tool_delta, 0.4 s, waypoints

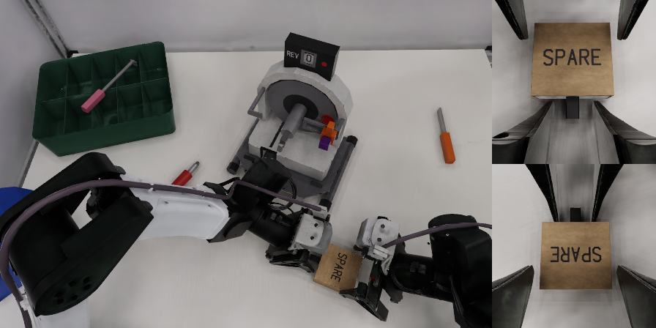R 152 658 160, -77 54 34, 40 0 92, 84. L 89 681 188, 80 47 -36, -40 -1 -91, 36. Camera 703, -5 86 50, 100 5 0

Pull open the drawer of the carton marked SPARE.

R480499512500500500501 L501499500
